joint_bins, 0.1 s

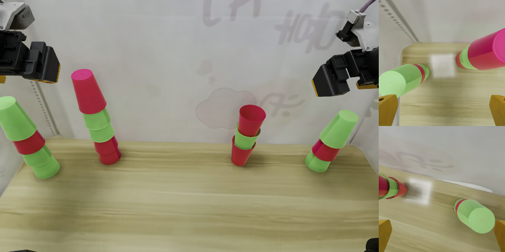R joints 4 73 84 -71 -3 -5, 289 -278 272, 49 11 -86, 19 -98 -1, 94. L joints 4 78 97 -82 4 7, 289 323 303, 46 -3 -89, -5 -100 1, 82. Camera -84 56 544, 70 -6 -71, -6 -100 2

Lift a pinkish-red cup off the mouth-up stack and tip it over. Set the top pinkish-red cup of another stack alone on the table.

133 128 125 131 128 129 255 125 130 130 127 128 127 222
